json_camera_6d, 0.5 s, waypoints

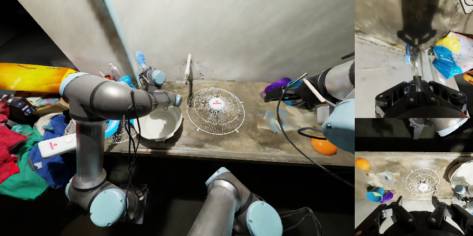R 356 -64 429, 6 5 100, -100 -4 6, 88. L -249 -351 936, -48 -40 78, -84 45 -29, 10. Camera 772, -5 -51 -86
{"right": {"position": [0.356, -0.064, 0.429], "rotation": [-0.044, 0.998, -0.052, -0.997, -0.041, 0.059], "gripper": 0.088}, "left": {"position": [-0.249, -0.351, 0.936], "rotation": [0.242, 0.798, 0.552, -0.843, 0.455, -0.288], "gripper": 0.010}}

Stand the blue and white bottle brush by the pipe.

{"right": {"position": [0.356, -0.064, 0.429], "rotation": [-0.044, 0.998, -0.052, -0.997, -0.041, 0.059], "gripper": 0.088}, "left": {"position": [-0.253, -0.353, 0.941], "rotation": [0.239, 0.800, 0.550, -0.845, 0.451, -0.289], "gripper": 0.000}}
